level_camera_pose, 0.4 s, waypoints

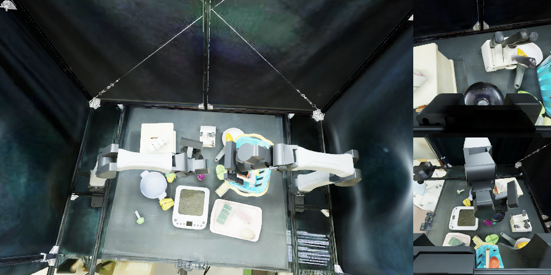R 91 944 244, -73 69 5, 8 2 100, 74. L -63 1126 328, 13 77 62, 97 2 -22, 23. Camera 1220, 1 93 37, 100 -1 0
R523736311427569505508502600074 L484781332513577562597502478023

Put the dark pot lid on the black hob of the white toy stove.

L484779300529577557588502453000
